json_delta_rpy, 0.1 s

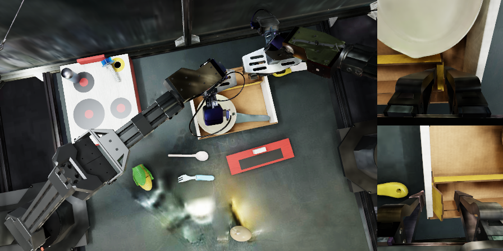R 294 -185 39, 0 7 -100, -1 100 7, 41. L 292 -21 20, 7 1 -100, -1 100 1, 7. Camera 131 54 767, 7 -2 -100, -19 -98 0

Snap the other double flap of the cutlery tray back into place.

{"right": {"position": {"x": 0.2, "y": -0.1, "z": 6.4}, "grip": 0.62}, "left": {"grip": 0.00}}
